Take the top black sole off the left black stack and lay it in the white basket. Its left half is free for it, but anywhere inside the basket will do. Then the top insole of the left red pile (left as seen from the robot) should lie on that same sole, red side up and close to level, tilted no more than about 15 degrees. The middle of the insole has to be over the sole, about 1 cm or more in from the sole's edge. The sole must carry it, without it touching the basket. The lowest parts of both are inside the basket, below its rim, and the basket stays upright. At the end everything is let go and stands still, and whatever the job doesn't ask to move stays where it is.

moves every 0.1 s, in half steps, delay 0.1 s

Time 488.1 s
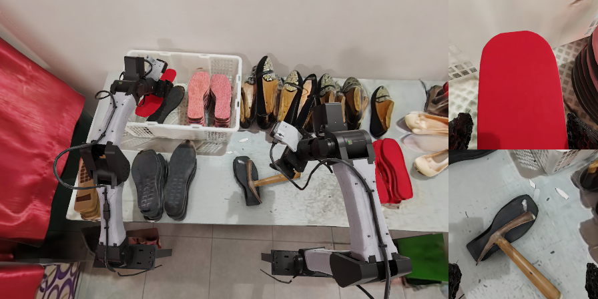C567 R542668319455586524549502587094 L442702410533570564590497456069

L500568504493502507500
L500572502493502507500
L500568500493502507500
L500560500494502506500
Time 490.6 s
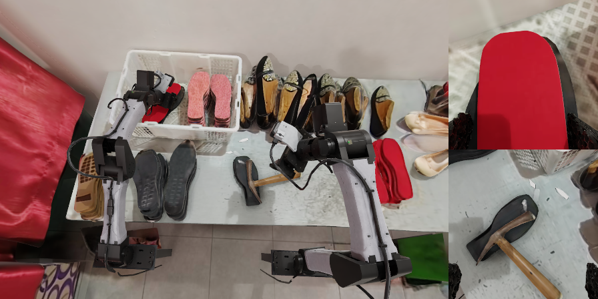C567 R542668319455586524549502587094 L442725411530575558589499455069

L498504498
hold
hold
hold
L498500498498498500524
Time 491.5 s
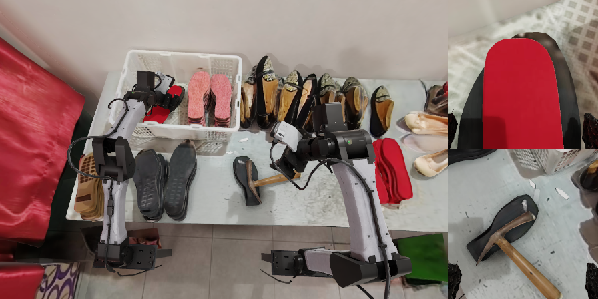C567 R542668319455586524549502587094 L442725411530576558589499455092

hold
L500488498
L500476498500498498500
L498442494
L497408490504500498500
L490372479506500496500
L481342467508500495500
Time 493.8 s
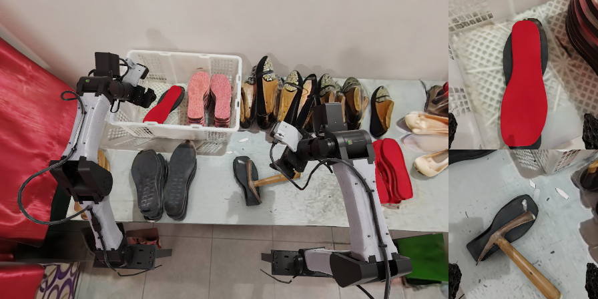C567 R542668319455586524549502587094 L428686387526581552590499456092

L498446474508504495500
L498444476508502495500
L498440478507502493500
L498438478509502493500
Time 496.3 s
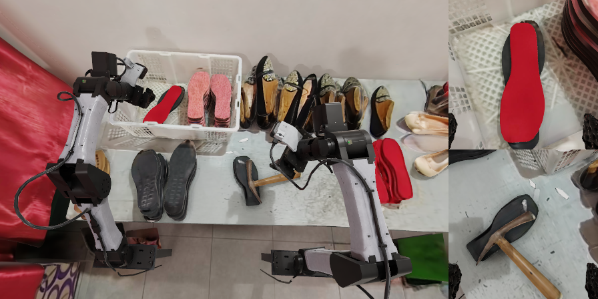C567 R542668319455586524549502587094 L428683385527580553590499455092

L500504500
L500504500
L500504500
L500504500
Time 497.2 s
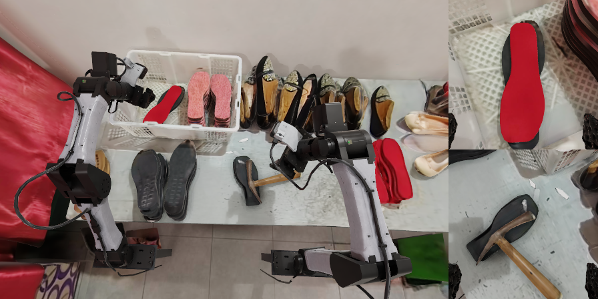C567 R542668319455586524549502587094 L428683385527580553590499455092

done
